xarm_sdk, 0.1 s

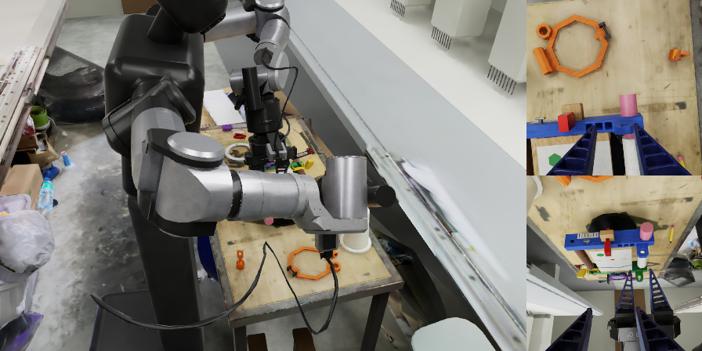R 293 -235 243, -4 70 -71, -100 -6 0, 39. L 239 -105 165, 7 -43 -90, -99 -11 -3, 34. Camera 113 -981 905, 9 78 -62, 99 -12 0
right.set_servo_cartesian([293.5, -235.2, 242.9, -179.6, 44.8, -86.3])
right.set_gripper_position(323)
left.set_servo_cartesian([238.9, -104.8, 164.9, -178.2, -25.6, -84.7])
left.set_gripper_position(283)

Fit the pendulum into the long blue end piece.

right.set_servo_cartesian([294.6, -236.6, 242.7, -179.5, 44.7, -86.3])
right.set_gripper_position(330)
left.set_servo_cartesian([206.3, -135.8, 137.8, -179.2, -27.1, -90.3])
left.set_gripper_position(281)
